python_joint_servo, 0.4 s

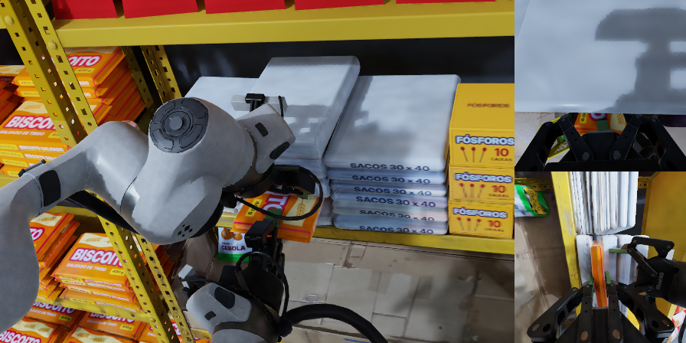R joints -34 -91 83 -150 -4 184 0, 437 84 353, 100 0 8, -8 1 100, 25. L joints -22 -29 -7 -137 17 139 -32, 478 84 382, 57 -4 -82, -7 -100 0, 91. Camera -250 -218 1056, 71 32 -62, 24 -95 -21
right.servo_j([-0.592, -1.582, 1.442, -2.611, -0.073, 3.214, 0.000])
right.gripper.move(0.025)
left.servo_j([-0.376, -0.502, -0.118, -2.389, 0.291, 2.432, -0.561])
left.gripper.move(0.091)

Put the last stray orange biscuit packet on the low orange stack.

right.servo_j([-0.505, -1.598, 1.426, -2.640, -0.076, 3.160, -0.009])
right.gripper.move(0.000)
left.servo_j([-0.379, -0.501, -0.113, -2.362, 0.282, 2.411, -0.547])
